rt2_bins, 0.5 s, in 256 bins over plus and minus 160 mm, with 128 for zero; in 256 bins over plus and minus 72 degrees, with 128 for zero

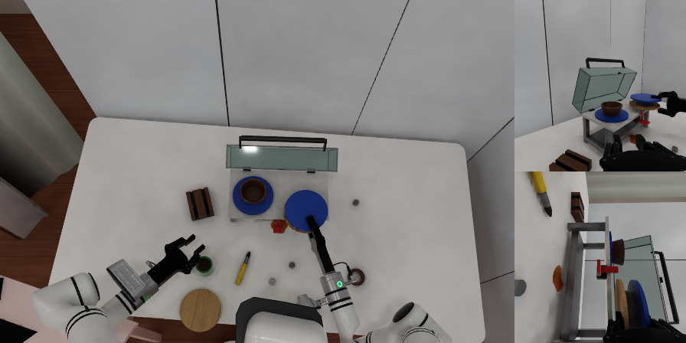R 378 -115 135, 95 31 0, 0 1 100, 33. L 318 179 151, 69 -70 -18, -71 -71 0, 29. Camera 35 32 1284, 39 -1 -92, 0 -100 1

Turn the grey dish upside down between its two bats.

0 128 127 120 128 128 128 133 128 128 128 128 128 128 135
